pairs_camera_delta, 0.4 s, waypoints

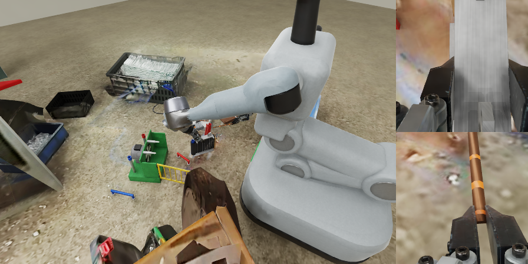R 244 -60 1483, -77 56 31, -22 -69 69, 8. L 29 51 1331, 54 42 73, 37 66 -65, 29. Camera 1090, 0 -70 -71

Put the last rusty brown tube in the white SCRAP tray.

R: position x=-60 y=-63 z=+33 rotation rx=+0.5 ry=+7.7 rz=+4.8 grip=-8 | L: grip=-29
